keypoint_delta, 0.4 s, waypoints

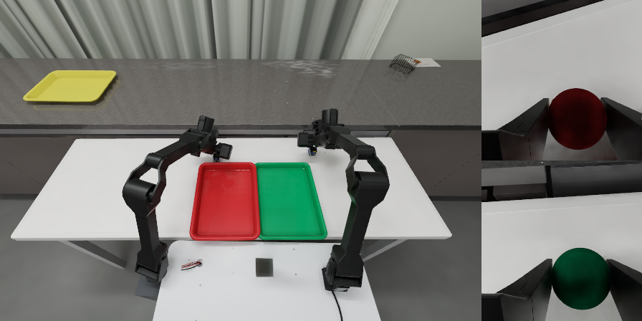R 338 704 655, 5 80 59, 100 0 -8, 34. L -118 706 622, 20 80 57, 94 0 -33, 33. Camera 775, 0 79 62, 100 0 0

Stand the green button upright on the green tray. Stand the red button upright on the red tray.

R501448505535499497468499502 L500448504469500512531500490
